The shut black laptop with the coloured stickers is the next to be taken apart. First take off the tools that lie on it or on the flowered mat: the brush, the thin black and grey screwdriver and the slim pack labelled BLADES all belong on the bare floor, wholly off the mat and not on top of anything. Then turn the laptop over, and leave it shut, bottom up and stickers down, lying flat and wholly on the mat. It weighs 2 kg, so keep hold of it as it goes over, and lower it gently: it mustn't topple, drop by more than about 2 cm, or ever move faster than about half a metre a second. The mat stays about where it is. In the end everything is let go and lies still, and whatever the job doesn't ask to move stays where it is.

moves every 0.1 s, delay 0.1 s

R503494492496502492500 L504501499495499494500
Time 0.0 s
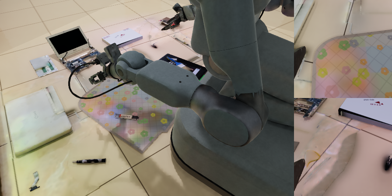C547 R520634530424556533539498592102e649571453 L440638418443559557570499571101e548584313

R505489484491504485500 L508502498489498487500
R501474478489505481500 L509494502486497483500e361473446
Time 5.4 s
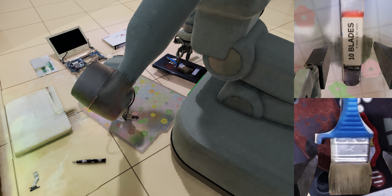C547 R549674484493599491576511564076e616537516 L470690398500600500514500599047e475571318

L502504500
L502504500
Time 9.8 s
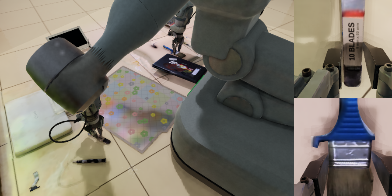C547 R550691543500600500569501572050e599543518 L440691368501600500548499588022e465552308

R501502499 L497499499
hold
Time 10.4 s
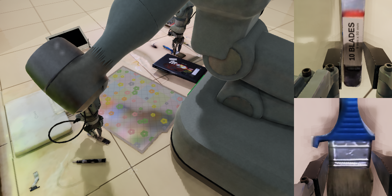C547 R550691543500600500569500572050e599543518 L439691368500600500548500588023e465552308

R501501499500500500518 L501500500500500500516
R500500499500500500506 L500500500500500500505
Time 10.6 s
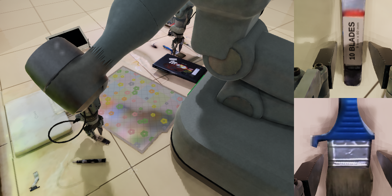C547 R550691543500600500569500572065e599543518 L439691368500600500548500588037e465552308

hold
hold
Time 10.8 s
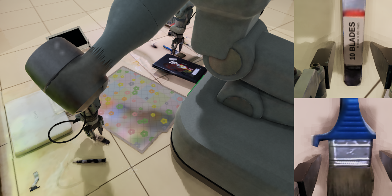C547 R550691543500600500569499573068e599543518 L439691368500600500548500588040e465552308

hold
R500497500 L500486501
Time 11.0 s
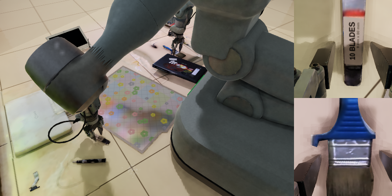C547 R550691543501600500569499573068e599543518 L439691368500600500548500588040e465551308

R500494500 L500472501
R499490501 L504461508502501500500
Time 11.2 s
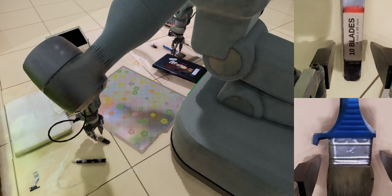C547 R550691543501600500569499573068e599543518 L440687367501600500547500588040e465550306

R499487501 L513457516504501498500
R498484501e501483506 L530469533510502494500
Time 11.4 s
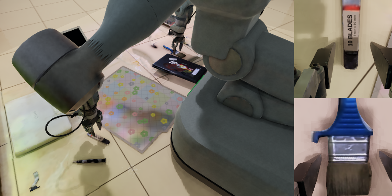C547 R551689543501600501569499573068e600541519 L441679369501600501547499588040e464545303

R497482500e500481507 L539482545515502492500e498491497
R499481501 L548491547516502490507e498498501
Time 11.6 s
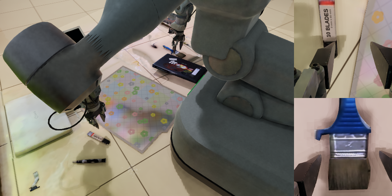C547 R550685543501600500569499572068e600538520 L447674377506599510548489587040e464543301

R500481500 L547493544515503490507
R499481500 L547494546515502490508
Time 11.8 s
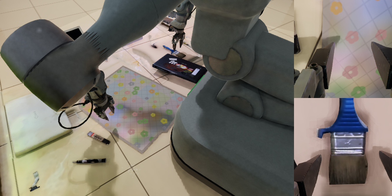C547 R550682543501600501569499572068e602535520 L456672387513597521548475584043e464542302

R498481500 L549496545514502490500
R497481501498500502500e503482504 L548496544514502491505
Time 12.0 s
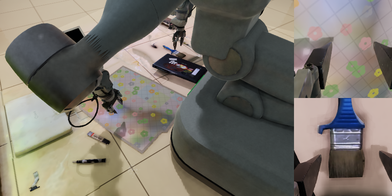C547 R551678543501600501569499572068e603532521 L466670397520593532546462580048e464544303

R497480502497500503500e502481504 L548495545515502491500
R500478505497499503505 L549495544515502490505
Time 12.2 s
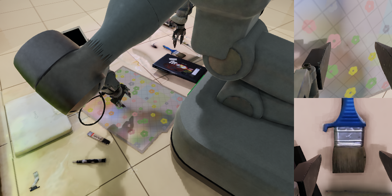C547 R550675543499600499569502572068e604529521 L475669407527587542545451575051e465548304

R500478504495500504505 L548496543515502490500
R499477505494500504507 L546497542514502490505
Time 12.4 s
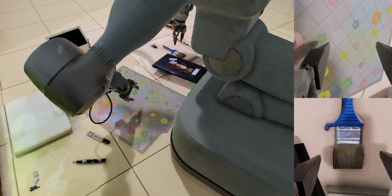C547 R550670544497600496569505573070e606526522 L485667417533579551542439567053e466552306

R499477507494500504500 L547497542514502490500
R498476509495500505505e496475504 L546497542514501491500
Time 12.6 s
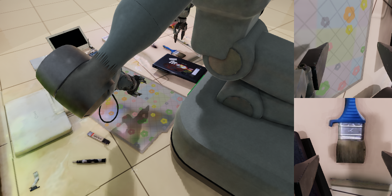C547 R550666544494599490568511572074e608523522 L495665427540570559538429559056e467557310

R501476509495500504500 L546498541514501491500
R503477509496501503500 L547498542514502490500
